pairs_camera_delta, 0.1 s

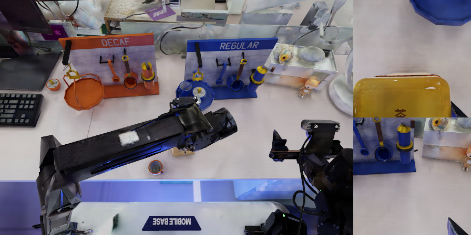R 313 45 563, -1 -59 81, 100 1 2, 87. L 24 44 630, -10 -2 99, 99 -9 10, 83. Camera 716, 2 -48 -88

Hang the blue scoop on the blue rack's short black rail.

R: position x=+0 y=+0 z=+0 grip=+1 | L: position x=+1 y=+3 z=+5 rotation rx=-0.1 ry=+0.4 rz=-0.2 grip=-15
